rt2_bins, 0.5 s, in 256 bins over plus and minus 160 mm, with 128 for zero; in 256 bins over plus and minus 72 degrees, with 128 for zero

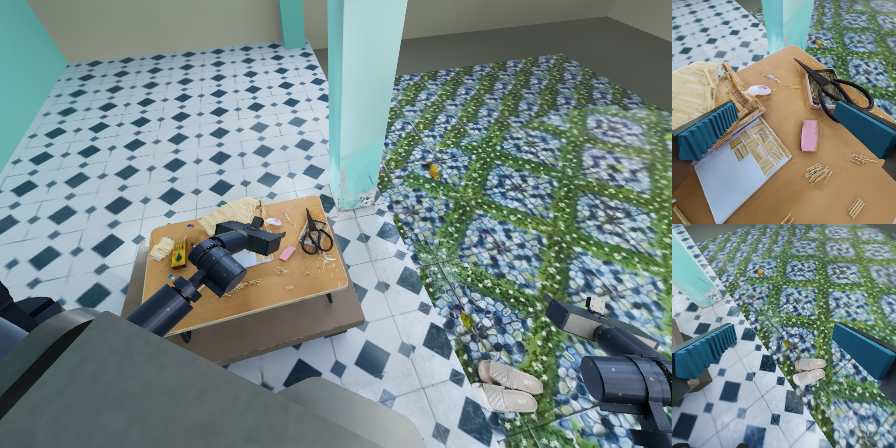R 634 -404 168, 74 0 -68, 0 -100 -1, 92. L 579 429 124, 74 3 -67, 3 -100 -1, 92. Base. Head 22 52. Camera 145 29 860, 57 23 -79, 38 -93 1

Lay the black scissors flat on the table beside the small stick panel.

0 128 128 128 128 128 128 1 128 128 128 128 128 128 1 147 123 126 128 128
